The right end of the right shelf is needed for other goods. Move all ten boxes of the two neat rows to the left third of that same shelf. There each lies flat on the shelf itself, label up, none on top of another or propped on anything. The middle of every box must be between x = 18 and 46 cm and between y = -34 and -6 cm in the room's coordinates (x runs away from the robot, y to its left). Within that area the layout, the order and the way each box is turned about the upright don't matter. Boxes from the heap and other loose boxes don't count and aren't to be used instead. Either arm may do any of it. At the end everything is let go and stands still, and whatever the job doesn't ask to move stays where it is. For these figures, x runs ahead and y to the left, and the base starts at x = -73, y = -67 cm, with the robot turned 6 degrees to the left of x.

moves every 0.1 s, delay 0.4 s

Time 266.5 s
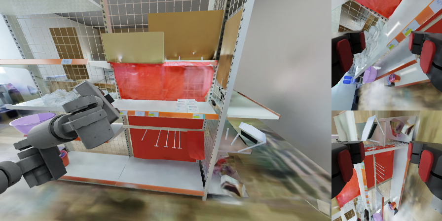C524 R628560287502564577495577436106e655549185 L415560413466533588552584489106e398562326 E500524

B513484478
B512484478
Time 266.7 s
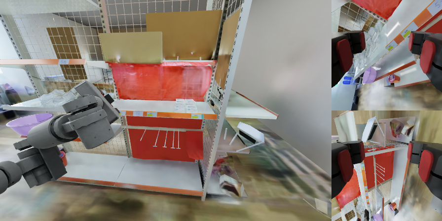C524 R628558281502564577495577436106e654547179 L415558408466533588552584489106e398560321 E500524

B512484478
B512484478
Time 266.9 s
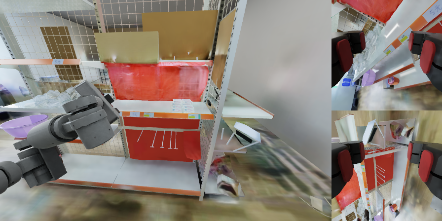C524 R628558281502564577495577436106e654547179 L415558408466533588552584489106e398560321 E500524

B513484478
B513484478
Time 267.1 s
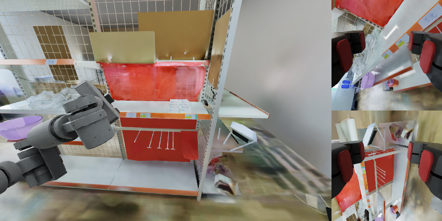C524 R631556280503564577495577436106e657544178 L418555408466533588552584488106e401558320 E500524

B513484478
B513484478
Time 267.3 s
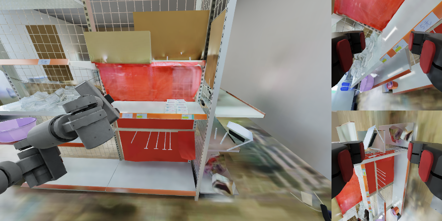C524 R627559281503564577495577436106e653548179 L415559409467533588552584488106e397561322 E500524

B513484478
B513484478
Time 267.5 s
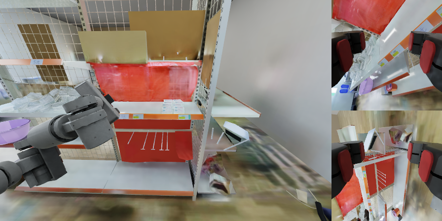C525 R635558283503564577495577436106e660547181 L422557411467533588552584488106e404560324 E500524

B513484478
B513484478
